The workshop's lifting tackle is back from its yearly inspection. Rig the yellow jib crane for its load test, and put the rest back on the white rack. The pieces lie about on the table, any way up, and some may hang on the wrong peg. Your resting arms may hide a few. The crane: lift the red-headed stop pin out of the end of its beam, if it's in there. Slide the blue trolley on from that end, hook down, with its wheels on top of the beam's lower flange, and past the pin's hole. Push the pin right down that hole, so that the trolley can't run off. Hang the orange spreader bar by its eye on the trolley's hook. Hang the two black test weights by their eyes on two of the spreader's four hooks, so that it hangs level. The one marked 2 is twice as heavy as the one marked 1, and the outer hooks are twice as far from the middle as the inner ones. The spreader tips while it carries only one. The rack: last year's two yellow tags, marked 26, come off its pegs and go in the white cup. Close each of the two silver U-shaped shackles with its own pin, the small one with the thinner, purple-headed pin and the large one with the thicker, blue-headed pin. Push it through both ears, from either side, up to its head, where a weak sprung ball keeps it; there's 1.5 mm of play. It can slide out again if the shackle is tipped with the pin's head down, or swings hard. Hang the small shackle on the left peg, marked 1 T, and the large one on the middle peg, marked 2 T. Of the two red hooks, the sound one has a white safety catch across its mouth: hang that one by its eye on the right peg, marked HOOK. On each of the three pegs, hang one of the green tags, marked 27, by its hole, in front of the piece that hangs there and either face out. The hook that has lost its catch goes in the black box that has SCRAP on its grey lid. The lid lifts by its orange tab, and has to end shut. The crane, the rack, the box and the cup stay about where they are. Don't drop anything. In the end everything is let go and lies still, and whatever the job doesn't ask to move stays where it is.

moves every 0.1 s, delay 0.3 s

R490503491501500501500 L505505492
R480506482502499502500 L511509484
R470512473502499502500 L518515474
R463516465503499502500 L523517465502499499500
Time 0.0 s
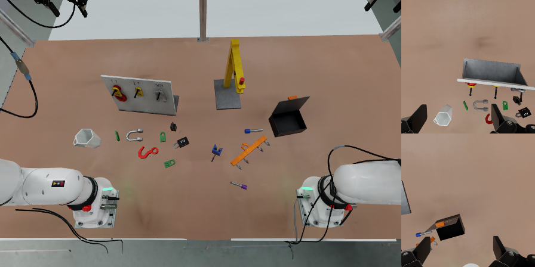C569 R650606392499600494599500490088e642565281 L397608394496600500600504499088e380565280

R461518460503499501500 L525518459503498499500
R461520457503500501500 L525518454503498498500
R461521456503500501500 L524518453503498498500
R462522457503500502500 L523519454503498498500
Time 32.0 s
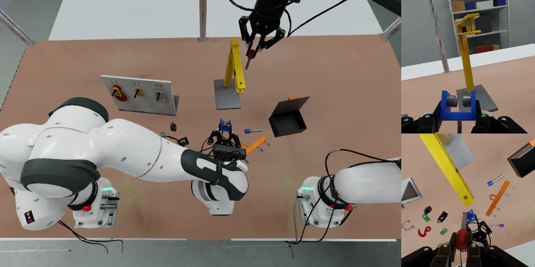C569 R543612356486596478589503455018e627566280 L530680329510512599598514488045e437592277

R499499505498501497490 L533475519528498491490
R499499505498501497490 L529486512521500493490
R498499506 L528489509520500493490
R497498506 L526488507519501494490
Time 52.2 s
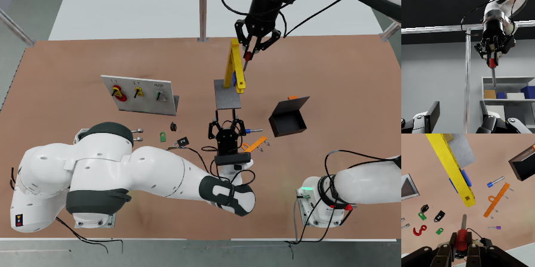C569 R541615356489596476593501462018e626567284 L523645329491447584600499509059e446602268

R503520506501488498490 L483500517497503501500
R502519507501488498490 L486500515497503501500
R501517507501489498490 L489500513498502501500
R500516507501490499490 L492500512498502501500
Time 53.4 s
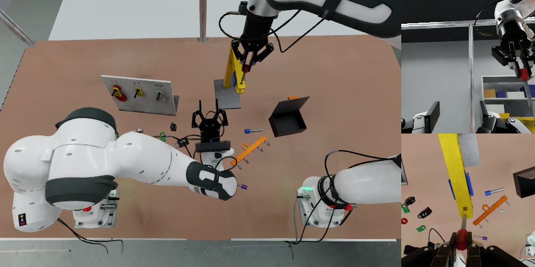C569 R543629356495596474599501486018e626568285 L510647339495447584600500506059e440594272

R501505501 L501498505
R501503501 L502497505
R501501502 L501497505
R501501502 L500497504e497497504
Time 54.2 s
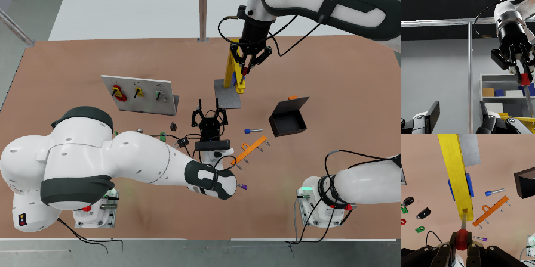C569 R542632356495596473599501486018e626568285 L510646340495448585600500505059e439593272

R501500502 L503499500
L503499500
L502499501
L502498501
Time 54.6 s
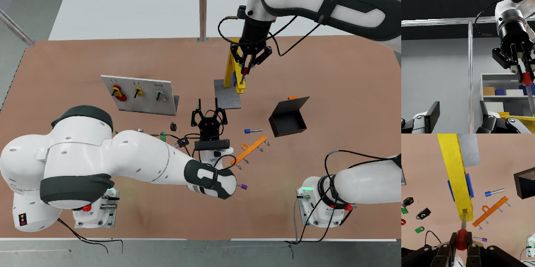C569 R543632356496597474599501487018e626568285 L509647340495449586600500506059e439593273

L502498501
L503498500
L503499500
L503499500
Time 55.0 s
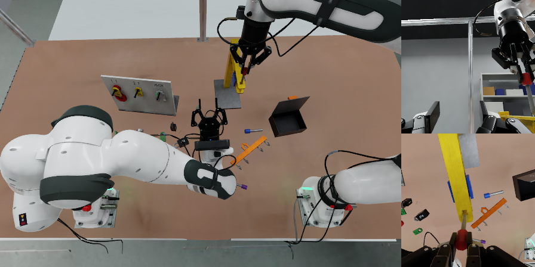C569 R543632356497597475599500488018e626568285 L509647341495449586600500506059e439593273

L502499501
L502499501
L502499501
L503499500
L503499500
R500501500499500501490 L503499500
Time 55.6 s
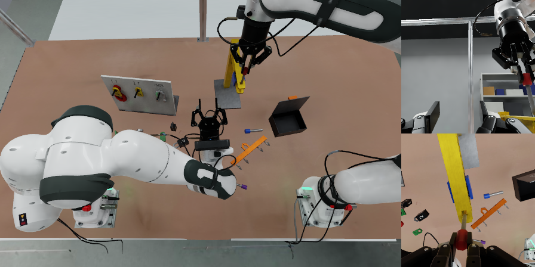C569 R543632357497597476599500488018e626568285 L509647341495449586600500506059e439593273

R500503500500500502490 L503499500
R500505500 L503498501
R499508499 L502498501
R500511497 L502498501
R500513496 L503499500
R500513495 L503499500
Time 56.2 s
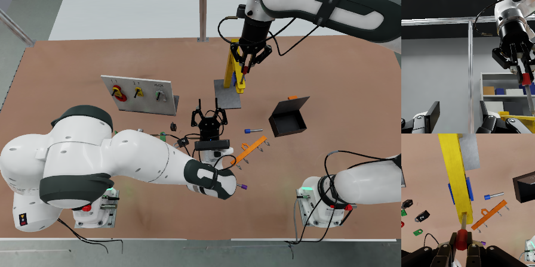C569 R543632358497597476599501488018e626568285 L509647341495449586600500506059e439593273

R501511495 L503499500
R501510496 L503499500
R500509497 L503499500
R500507497 L503499500
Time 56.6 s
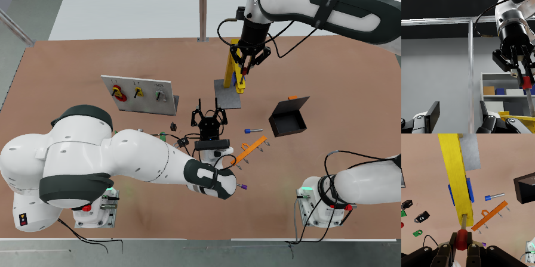C569 R543635357497597476599500489018e626568285 L509647341495449586600500506059e439593273

R500506498 L503499500
R500505497 L503499500
R500504497 L502499500
R500504497
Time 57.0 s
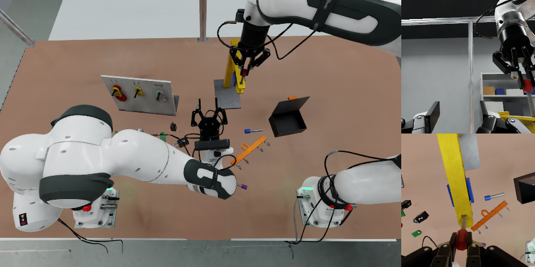C569 R543636357497597476599500489018e626568285 L510646341495449586600500505059e439593273

R500504497
R500504497
R500503497
R500502497
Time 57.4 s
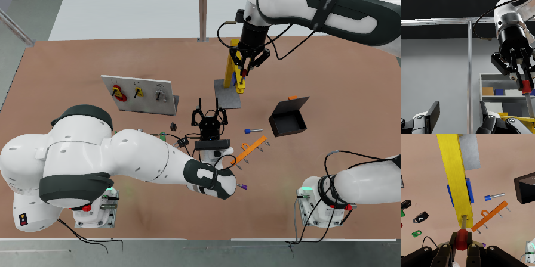C569 R543636357497597476599500489018e626568285 L510646341496449586600500505059e439593273

R500500498
R500499498
R500499498
hold
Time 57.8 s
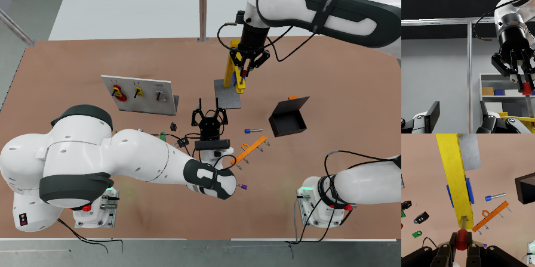C569 R543637357496597476599501488018e626568284 L510646341496449586600500505059e439593273

hold
hold
hold
hold
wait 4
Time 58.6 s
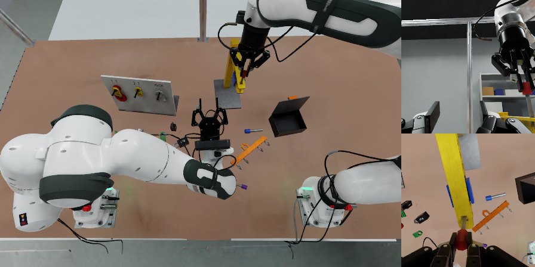C569 R543637357496597476599501488018e626567284 L510646341496449586600500505059e439593273

hold
R500502499
R500506499
R500511500
R500516500
R500519500
R499521500
R499520500
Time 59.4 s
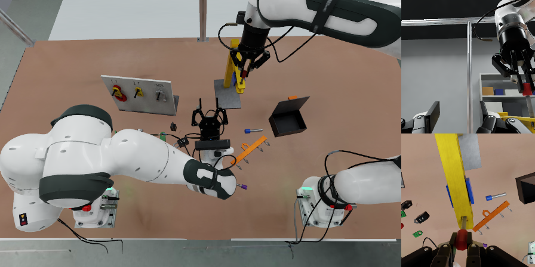C569 R543638357495597476599502488018e626567284 L510646341496449586600500505059e439593273

R499518500
R499515500
R499514500
R499513500
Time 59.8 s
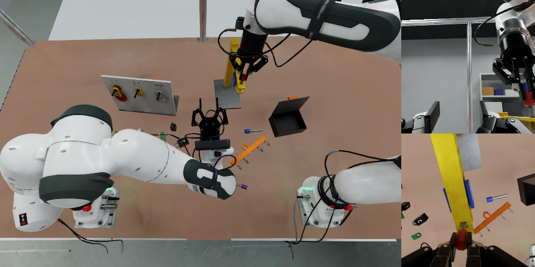C569 R543643357495597476599502487018e626567284 L510646341496449586600500505059e439593273

R499511500
R499510500
R499509500
R499508500
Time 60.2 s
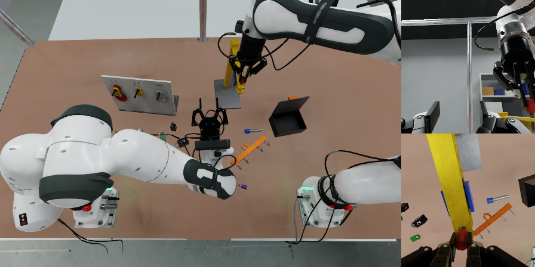C569 R543646357495597476599502487018e626567284 L510646341496449586600500505059e439593273

R499507500
R499506500
R499505500
R499505500
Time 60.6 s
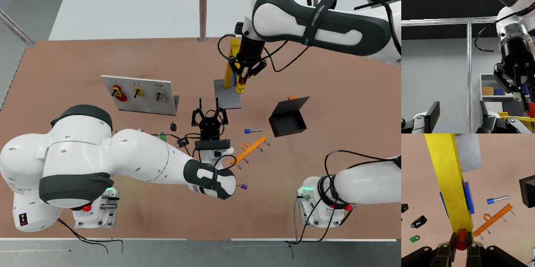C569 R543647357495597476599502487018e626567284 L510646341496449586600500505059e439593273

R499505500
R499504500
R499504500
R499503500
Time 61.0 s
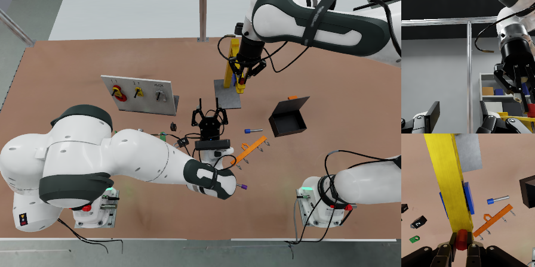C569 R543648357495597476599502487018e626567284 L510646341496449586600500505059e439593273

R499503500
R499503500
R499503500
R499503500
R499503500
R499503500
R499503500
R499503500499500500514
R499503500499500500514
R499503500499500500514
R499502501500500500507
R498497504
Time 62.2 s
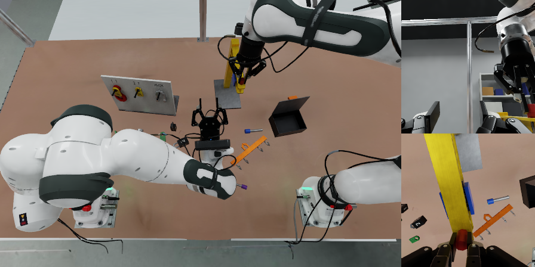C569 R543648357495597476599502487025e626567284 L510646341496449586600500505059e439593273

R499496504
R499495504
R499495504
R499495504
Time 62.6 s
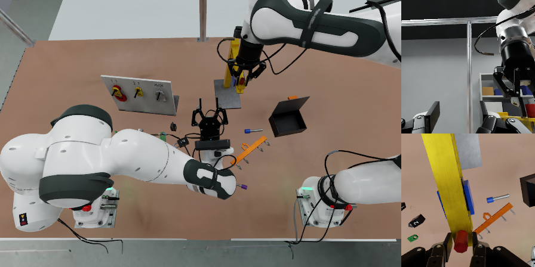C569 R543650356496597474599501488032e626568285 L510646341496449586600500505059e439593273

R499495504
R499495504
R499491505
R499486506
R500476509
R502467510
R504466509
R506467508
R506478506
R506487505
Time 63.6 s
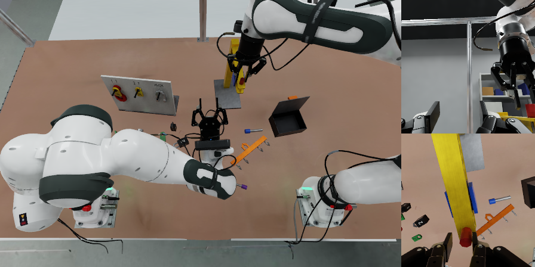C569 R542643358494597476599503488032e626568285 L510646341496449586600500505059e439593273

R505494503
R505497503498501498500
R505498503498501498500
R505498503
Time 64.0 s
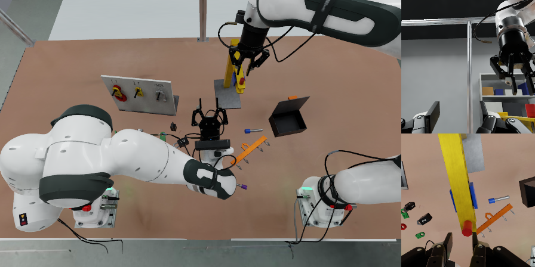C569 R542638359493597477599504488032e626568285 L510646341496449586600500505059e439593273

R505497502
R505497502
R505497502
R505497502
R505497502
R503497502
R501498502
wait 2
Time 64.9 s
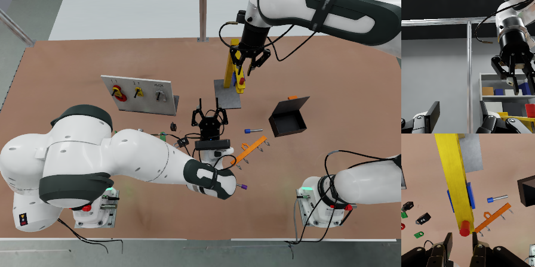C569 R543638359494597476599503488032e626568285 L510646341496449586600500505059e439593273

hold
hold
hold
hold
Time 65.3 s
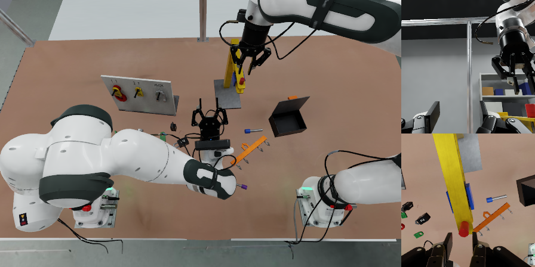C569 R543638360494597475599503488032e626568286 L510646341496449586600500505059e439593273

L504505499497501501500
L509510498493502503500
L517520496487504505500
L522525493482506507500
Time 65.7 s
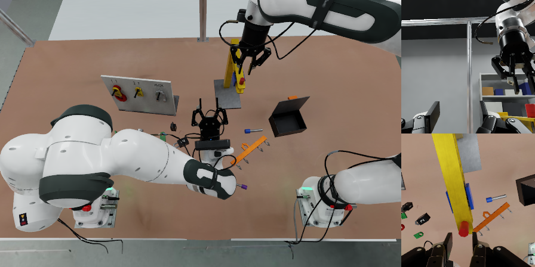C569 R543638360495597475599502487032e626568286 L510647341496449586600501505059e439592273

L524529491479507508500
L524530490477507509500
L522531489476506509500
L520532489476505508500
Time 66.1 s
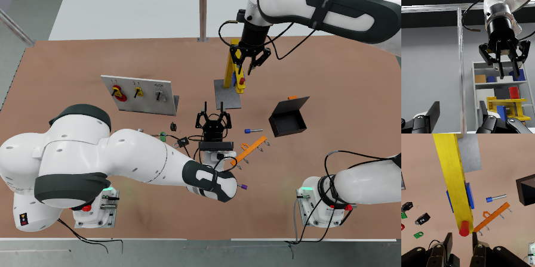C569 R543638360495597475599502487032e626568286 L518654339505463593600508497059e437591273

L519533489476505508500
L519535489475504508500
L519536488475504509500
L519535488475504509500
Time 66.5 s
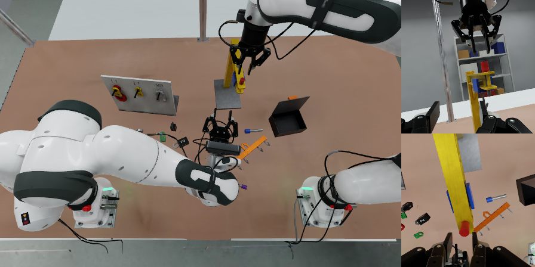C569 R543638360495597475599502487032e626568286 L527664335518487598597516485059e433586274

L520534488475504509500
L522534488475503508500
L523534488475503508500
L524534488475503508500
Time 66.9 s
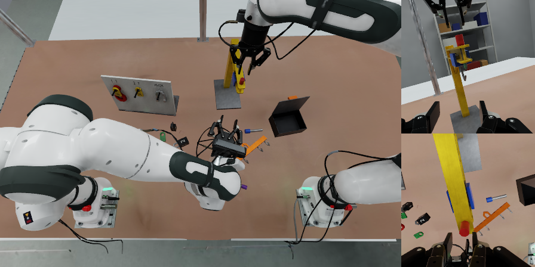C569 R543638360495597475599502487032e626568286 L534674330526513596593522471059e430584275

L524534488475503509500
L524534488475503509500
L525534488475503509500
L525536488474503509500
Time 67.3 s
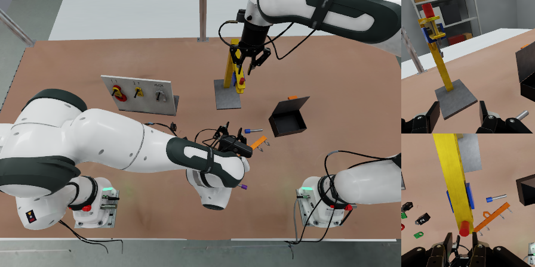C569 R543638360495597475599502487032e626568286 L540684325531538587588523459059e427583278

L526538488474503509500
L527540488474503509500
L526541488473503509500
L526542488473503509500
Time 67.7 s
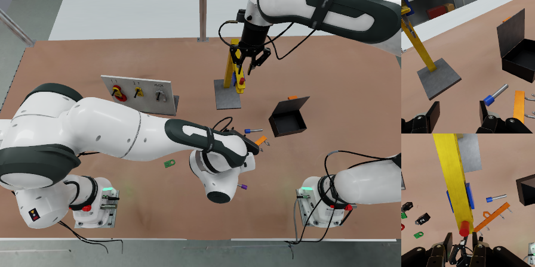C569 R543638360495597475599502487032e626568286 L545690320532560573582522446059e427584283

L525541488473503509500
L525540488473504509500
L523538488472504510500
L522537487472504510500
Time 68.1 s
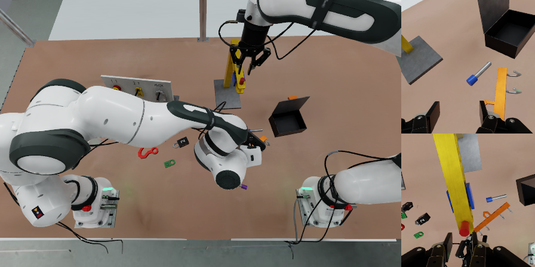C569 R543638360495597475599502487032e626568286 L550699316530578555575517436059e428588289

L521536488472503510500
L519535488473503509500
L515530491478501508500
L511529491480500508500
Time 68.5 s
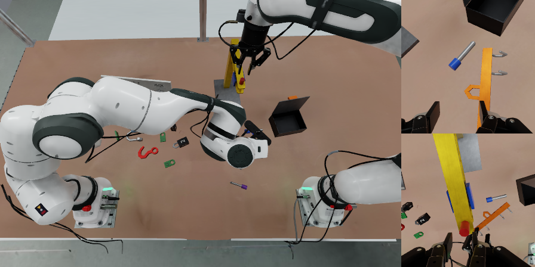C569 R543638360495597475599502487032e626568286 L554705312524591533567508427059e430595297

L508526490481500508500
L507524489481500509500
L506521491484499507500
L505521492483499507500
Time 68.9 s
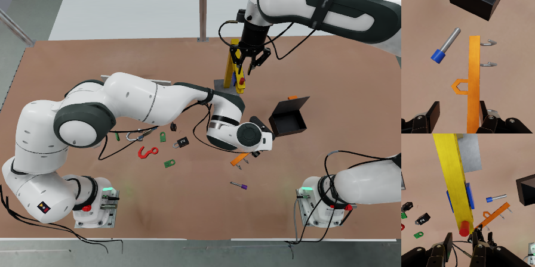C569 R543638360495597475599502487032e626568286 L556710311520597516563500422059e432603304

L503522491482499508500
L502521491485499507500
L502520492486499507500
L502520491486498506500
